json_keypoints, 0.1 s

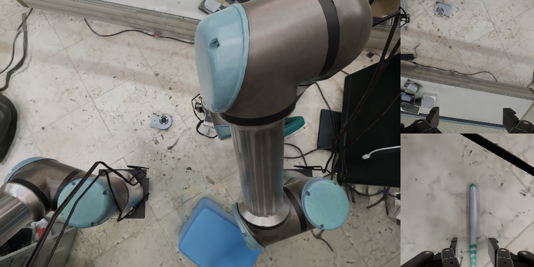R 319 -31 26, 0 0 -100, 20 98 0, 45. L 379 338 632, 50 0 -87, 1 100 0, 88. Camera 75 2 941, 17 2 -99, 0 -100 -2
{"right": {"points": [319.7, -30.8, 145.7, 312.7, -62.5, 25.7, 325.5, 1.2, 25.7]}, "left": {"points": [319.1, 338.6, 735.8, 379.2, 392.3, 631.9, 378.1, 284.7, 631.4]}}

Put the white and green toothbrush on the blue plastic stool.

{"right": {"points": [320.4, -30.9, 141.8, 313.6, -62.5, 21.7, 326.5, 1.3, 21.8]}}
